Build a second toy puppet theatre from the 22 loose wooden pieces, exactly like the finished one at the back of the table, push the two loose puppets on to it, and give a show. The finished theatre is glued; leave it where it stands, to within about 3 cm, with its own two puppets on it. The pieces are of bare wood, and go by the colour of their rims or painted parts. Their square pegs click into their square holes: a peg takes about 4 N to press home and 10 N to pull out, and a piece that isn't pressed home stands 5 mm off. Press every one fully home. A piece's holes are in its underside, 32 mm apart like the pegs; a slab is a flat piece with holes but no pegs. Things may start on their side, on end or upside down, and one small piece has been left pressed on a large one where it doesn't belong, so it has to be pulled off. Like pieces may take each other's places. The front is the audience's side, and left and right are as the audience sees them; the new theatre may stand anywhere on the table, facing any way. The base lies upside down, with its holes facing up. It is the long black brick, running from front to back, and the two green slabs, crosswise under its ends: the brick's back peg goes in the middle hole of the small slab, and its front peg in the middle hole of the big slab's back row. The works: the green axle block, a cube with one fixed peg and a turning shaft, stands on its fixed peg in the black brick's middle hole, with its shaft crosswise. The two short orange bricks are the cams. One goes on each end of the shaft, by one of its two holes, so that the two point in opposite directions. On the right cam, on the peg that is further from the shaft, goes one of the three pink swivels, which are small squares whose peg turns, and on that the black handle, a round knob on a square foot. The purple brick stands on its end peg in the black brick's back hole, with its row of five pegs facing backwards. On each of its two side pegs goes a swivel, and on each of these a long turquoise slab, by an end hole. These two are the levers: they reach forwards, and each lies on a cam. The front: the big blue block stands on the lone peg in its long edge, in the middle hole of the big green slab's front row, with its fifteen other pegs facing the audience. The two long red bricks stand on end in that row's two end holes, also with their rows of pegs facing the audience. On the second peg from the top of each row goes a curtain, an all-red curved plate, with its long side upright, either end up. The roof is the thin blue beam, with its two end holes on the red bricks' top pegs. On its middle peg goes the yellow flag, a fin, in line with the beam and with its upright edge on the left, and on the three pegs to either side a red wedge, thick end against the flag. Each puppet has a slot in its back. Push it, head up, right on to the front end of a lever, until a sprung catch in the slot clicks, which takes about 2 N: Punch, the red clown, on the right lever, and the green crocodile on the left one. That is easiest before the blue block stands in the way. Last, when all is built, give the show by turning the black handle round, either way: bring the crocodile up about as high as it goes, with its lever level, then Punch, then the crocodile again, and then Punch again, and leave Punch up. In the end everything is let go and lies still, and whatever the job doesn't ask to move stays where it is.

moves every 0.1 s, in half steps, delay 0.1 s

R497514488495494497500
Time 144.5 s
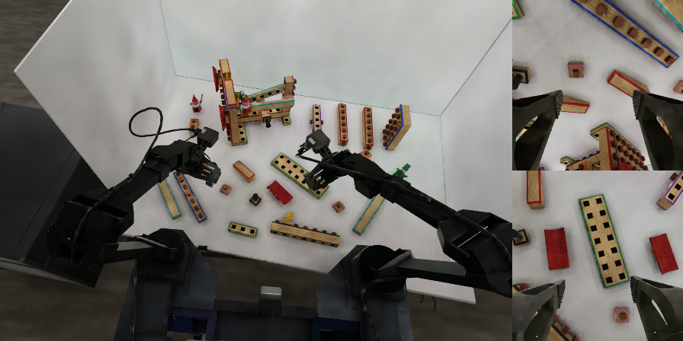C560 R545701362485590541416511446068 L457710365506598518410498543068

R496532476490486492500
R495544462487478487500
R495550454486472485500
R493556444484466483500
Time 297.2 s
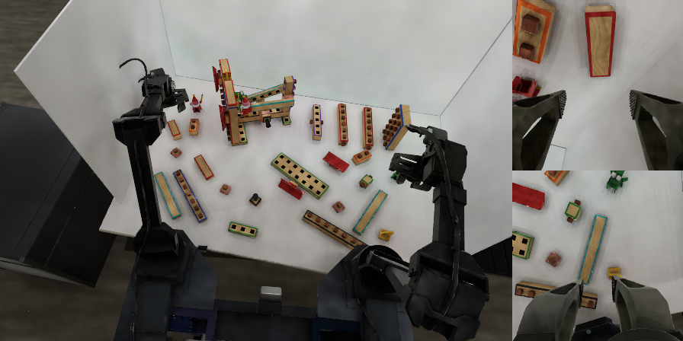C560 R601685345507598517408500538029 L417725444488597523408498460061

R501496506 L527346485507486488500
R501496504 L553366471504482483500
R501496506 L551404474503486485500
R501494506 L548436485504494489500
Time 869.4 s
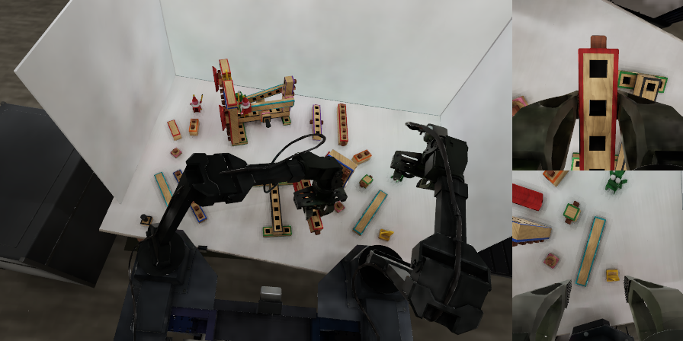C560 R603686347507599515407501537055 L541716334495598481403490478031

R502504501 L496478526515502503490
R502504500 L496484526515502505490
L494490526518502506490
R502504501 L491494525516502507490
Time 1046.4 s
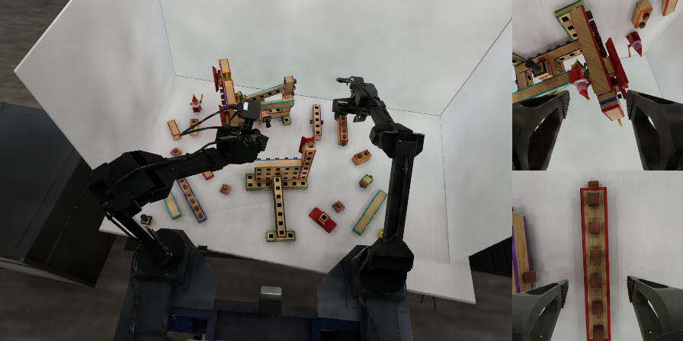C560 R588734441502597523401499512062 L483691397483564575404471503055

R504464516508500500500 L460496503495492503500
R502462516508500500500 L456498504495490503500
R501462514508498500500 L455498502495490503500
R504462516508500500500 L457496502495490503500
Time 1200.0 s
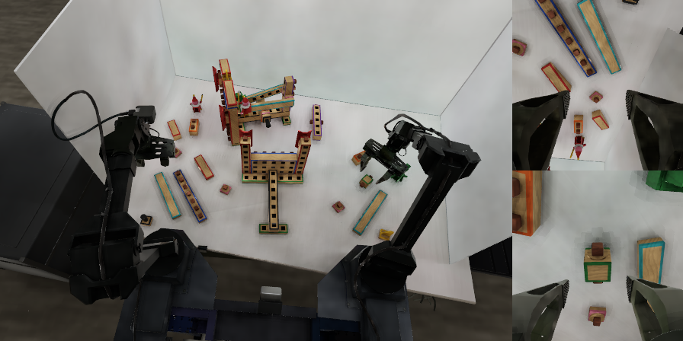C560 R599733377478596481434500575060 L426688363496599515400497494054

R500494502 L493506497501486496500
R499492504 L494504499501488498500
R499492504 L496504501501488496500
R501492504 L494504499501486496500
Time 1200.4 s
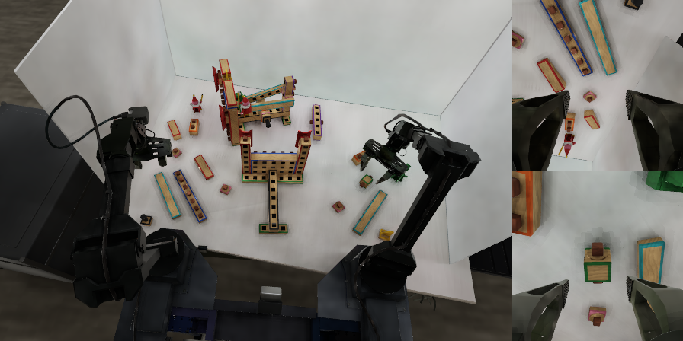C560 R599733377478596481434500575060 L424688362497599516401499485054

R500494502 L494504499501484496500
R500492502 L496506499500488498500
R499492502 L499506502
R501492504 L500506502
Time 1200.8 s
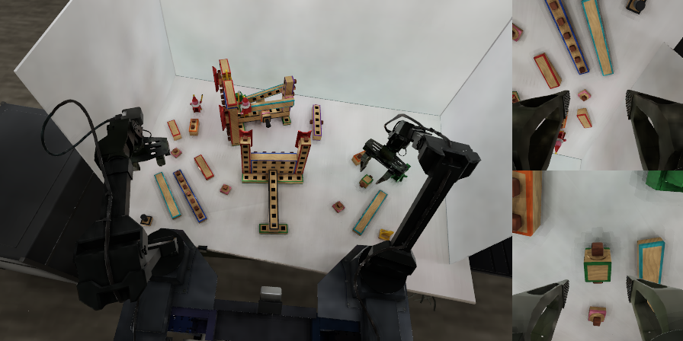C560 R599733377478596481434500575060 L423688361497599517403501477054

R500492502 L501506504
R501492504 L501506504
R501492506 L501506504
R501492504 L501506504
R499492504 L501506506
R500494502 L499506504
R501492504 L501506504
R501494504 L501504504
R500492502 L501506504
R500494502 L501504504
R499492504 L501504504
R500494502 L501506504
R499494504 L503506503
R501492504 L499506504
R501494504 L501504504
R499494502 L503504503
R499492504 L501504504
R503492503 L502506501
R500492502 L501504504
R503494503 L501506504
R500494502 L501504504
R500494502 L500506502
R500494502 L501506504
R505504505501502498500 L501506504
R508514506503504497500 L501506504
R505524503 L501506504
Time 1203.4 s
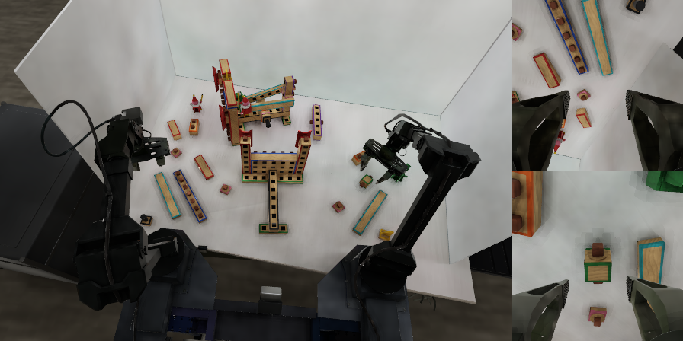C560 R599733378479596481434500575060 L423688361497598517403501476054

R500530498 L501506504
R496530491 L501506504
R494524493 L501504504
R492522494 L501506504
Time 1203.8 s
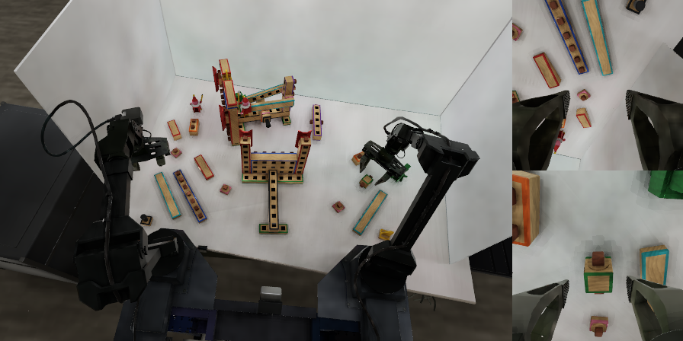C560 R599737378480596483435500576060 L423688361497598517403501476054

R493520496 L501504504
R493520496 L501504504
R493520496498498500500 L501506504
R494516493 L501504504
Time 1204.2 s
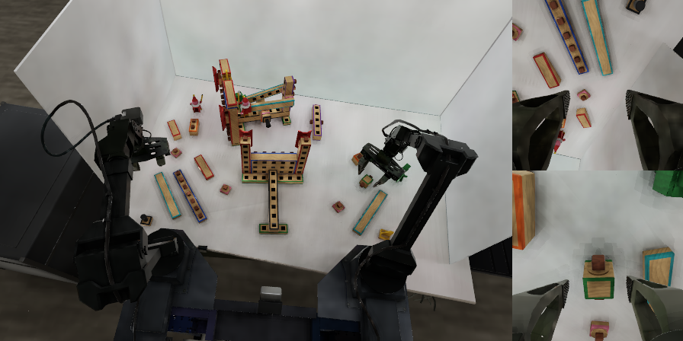C560 R598739378480596483435500576060 L423688361497598517403501476054

R497512497 L501506504
R497506497 L501506504
R497506497 L503504503
R498504499 L501506504
R500504498 L501506504
R500504498 L501506504
R499504496 L501504504
R497506497 L501506504
R500506498 L503506503
R497506497 L501506504
R500506498 L501506504
L500506502
R500504498 L501506504
L503506503
R501504498 L501506504
R498504499 L501506504
R498504499 L501504504
R497504497 L501504504
R499504496 L503506503
R500504498 L501504504
R497504497 L501506504
L501504504
R497504497 L503506503
R497504497 L501506504
L503506503
R499508496 L500506502
R501510494 L501504504
R499512494499500502500 L501506506
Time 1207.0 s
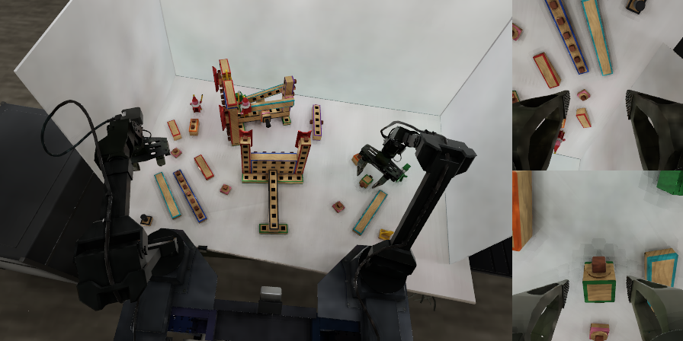C560 R598741377480596482435500576060 L423688361497598517403501476054

R500512490 L501506504
R501508494 L503504503
R503506493 L501506504
R503506495 L501504504
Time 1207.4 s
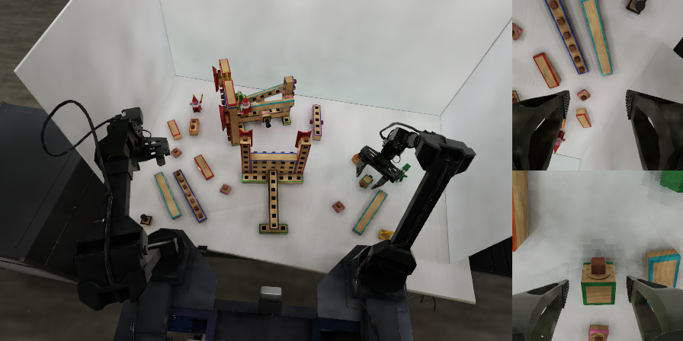C560 R598742377479596482434500575060 L423688361497598517403501476054

R503504495 L501504506
R503504497 L501506504
R503506495 L499504504
R505502497 L501506504
R503504495 L501506504
R503502497 L501506504
R503502497 L501506504
R503504495 L503506503
R503504495 L501504504
R503502497 L501506504
R501504496 L501504504
R501504496 L501506504
L501504504
R503504495 L501506504
R503502497 L501506504
R503504497 L501504506
R503502497 L501506504
R503504497 L502506501
R501502498 L503506503
R501502498 L501506504
R503502497 L501506504
R503502497 L501504504
R501502498500502502460 L501506504
R503502497500502500460 L501506504
R503502495500500500460 L501504504
R501502496498500500470 L501506504
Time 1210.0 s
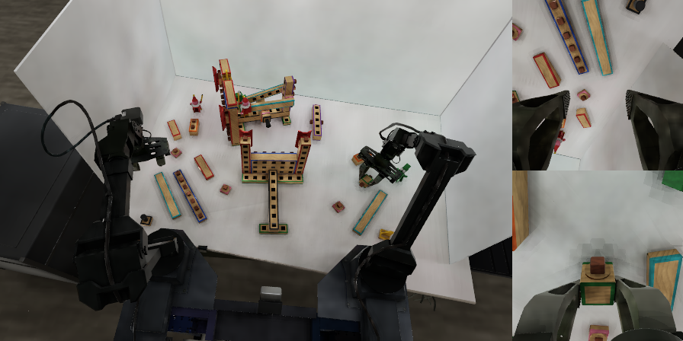C560 R597742377479596482434500575031 L423688361497598517403501476054

R504502499500500500470 L501504504
R503502495498500500470 L501506504
R503502497 L500506502
R503500497 L503504503
R503500497 L501504504
R503502497 L503506503
R503502497 L501508504
R503502497 L501506504
L501506504
R503502497 L501506504
L501504504
R504502499 L501506504
L501506504
L500506502
R503502497 L501506504
R501502498 L501506504
R504502499 L501506504
R501502498 L501506504
L503506503
R503502497 L501504504
L501506504
L501504506
L501508504
L501506504
L501506504
R504500499 L501506504
R501502498 L501506504
R504482499 L501506504
R507462503502502500490 L503506503
